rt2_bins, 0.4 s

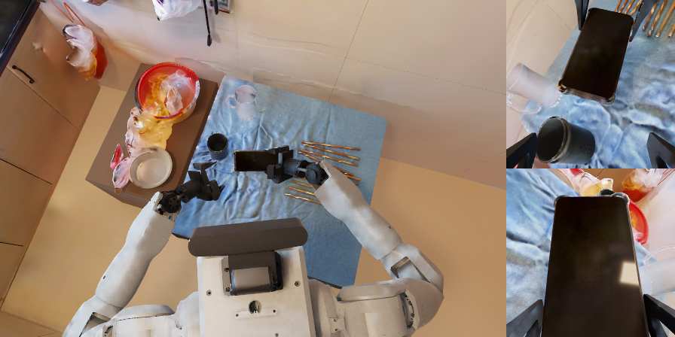R 497 -86 145, 44 72 -54, 81 -7 58, 81. L 452 93 185, 50 -73 -46, -80 -19 -57, 88. Camera 78 -6 1330, 32 -2 -95, -10 -99 -1

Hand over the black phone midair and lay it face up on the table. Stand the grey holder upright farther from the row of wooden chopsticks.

0 111 143 134 126 117 134 142 111 110 134 149 111 99 0
